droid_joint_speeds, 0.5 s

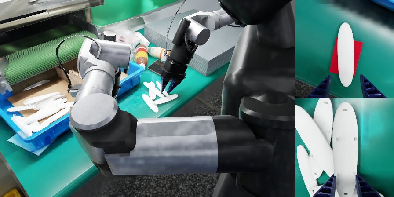R joints -32 -86 34 -131 -75 59 11, 327 -225 19, 30 23 -93, -67 -64 -38, 29. L joints -86 43 -61 -89 75 93 16, 440 83 66, 21 4 -98, 14 -99 -1, 44. Camera 88 496 625, 31 -69 -65, -91 -41 0

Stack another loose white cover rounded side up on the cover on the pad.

[0.00, 0.00, 0.00, 0.00, 0.00, 0.00, 0.00, 0.82, -0.03, 0.01, -0.05, 0.00, 0.03, -0.03, -0.01, 0.57]
